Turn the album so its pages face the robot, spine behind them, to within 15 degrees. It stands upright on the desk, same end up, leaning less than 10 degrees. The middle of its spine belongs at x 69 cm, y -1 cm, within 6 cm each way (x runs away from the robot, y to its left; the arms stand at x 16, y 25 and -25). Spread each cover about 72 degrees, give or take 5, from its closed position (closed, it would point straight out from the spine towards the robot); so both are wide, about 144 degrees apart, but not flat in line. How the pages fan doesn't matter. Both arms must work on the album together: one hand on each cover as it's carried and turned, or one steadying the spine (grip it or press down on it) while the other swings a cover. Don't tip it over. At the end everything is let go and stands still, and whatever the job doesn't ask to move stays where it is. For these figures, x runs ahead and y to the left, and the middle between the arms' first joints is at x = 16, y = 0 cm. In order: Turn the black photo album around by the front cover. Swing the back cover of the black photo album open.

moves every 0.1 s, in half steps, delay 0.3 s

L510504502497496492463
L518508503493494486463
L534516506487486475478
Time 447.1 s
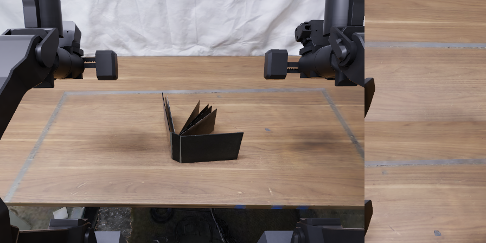C547 R569590376499564577600501500086 L442589377498563578600501502087

L545520506484482467500
L559526505479474458505
L566528504475468457500
L572530498472464458500
L572532494472462460500
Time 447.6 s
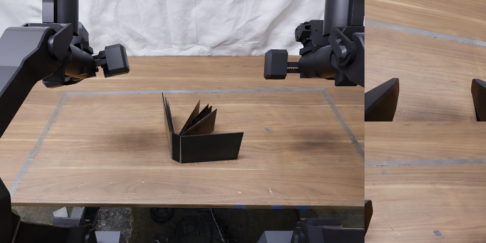C547 R569590376499564577600501500086 L450592378502570571598483514050

L574532490470460463500
L575532488468458467500
L575530482469454471500
L575532478470452474500
L575530473472448479500
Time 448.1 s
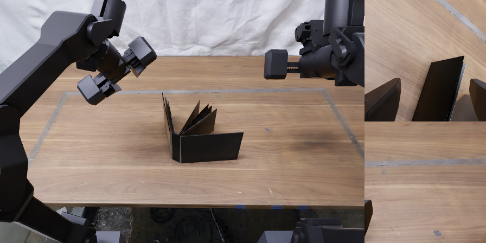C547 R569590376499564577600501500086 L468600377508584553577460550049

L574532469470446483500
L573532462472446488500
L570532458475444492500
L560528461480448496500
L556524461485454500500
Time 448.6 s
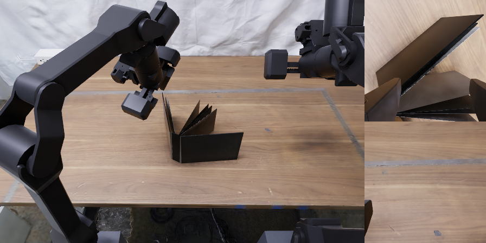C547 R569590376499564577600501500086 L487609370505594533538467586049

L542520468488462502500
L531516472492468503500
L520508483495480502500
L514504488497488501500
L506502496
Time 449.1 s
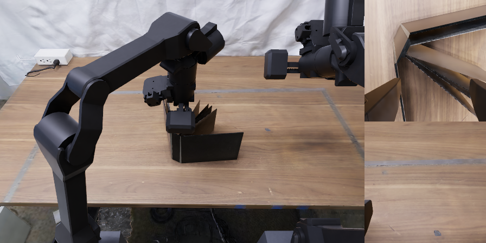C547 R569590376499564577600501500086 L500615361496598520500480598049

hold
hold
hold
hold
L504510495497500501494
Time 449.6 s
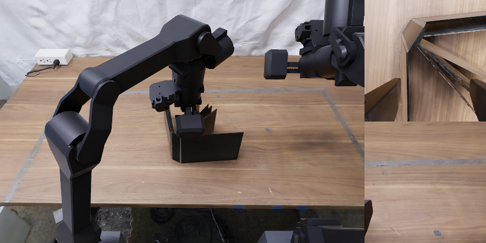C547 R569590376499564577600501500086 L503616359493598517492482598049

L508520491496500505494
L512526488493500506488
L509524489493500506488
L506520492493500506488
L506520492493500506500
L506518492494500504495
